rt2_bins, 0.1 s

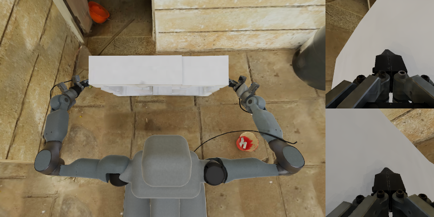R 622 -410 521, 84 41 -37, 16 -82 -54, 0. L 618 500 520, 83 -41 -39, -16 -83 54, 0. Camera -15 10 1568, 36 1 -93, 1 -100 0

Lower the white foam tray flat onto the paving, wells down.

0 116 128 125 128 130 128 255 116 128 126 127 130 128 255
